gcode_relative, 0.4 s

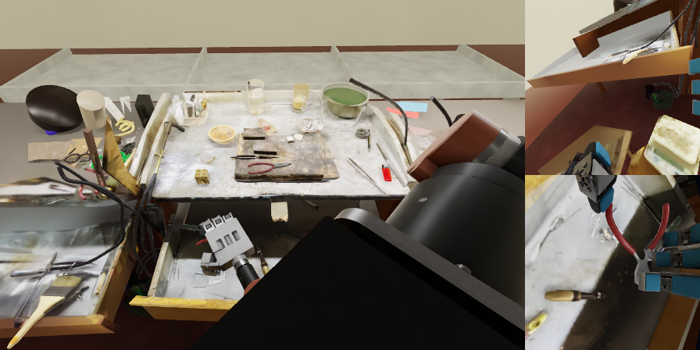R 497 -219 -132, 7 -6 -100, -67 74 -9, 69, tips -99 -45 146, -132 -158 144, -91 -156 141, -46 -141 127. L 445 435 -153, 88 27 -40, 27 -96 -7, 144, tips -104 36 147, -157 205 127, -127 221 126, -94 234 127. Base. Head -44 45. Camera 110 -45 615, 51 -50 -70, -70 -71 -1

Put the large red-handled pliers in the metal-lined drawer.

T1 G91 G1 X-5.5 Y-36.2 Z-83.0 A0.2 B3.4 C-2.9 S63.0
T2 G91 G1 X0.0 Y0.0 Z0.0 A0.0 B0.0 C0.0 S144.5
